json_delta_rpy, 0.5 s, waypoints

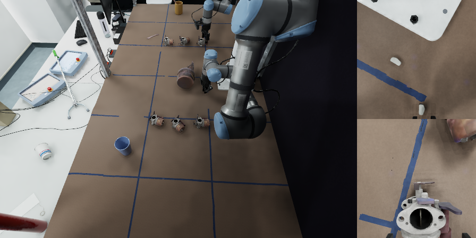R 206 -446 33, 0 0 -100, 26 -97 0, 88. L 224 166 27, 0 0 -100, -47 88 0, 21. Camera 364 1093 1017, 3 -56 -83, -100 -4 -1

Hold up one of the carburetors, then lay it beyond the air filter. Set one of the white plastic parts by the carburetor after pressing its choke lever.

{"right": {"position": {"x": 0.1, "y": 0.2, "z": -17.6}}, "left": {"position": {"x": -0.4, "y": -1.0, "z": -15.9}, "rotation": {"roll": 0.1, "pitch": 0.0, "yaw": 0.0}, "grip": 0.24}}
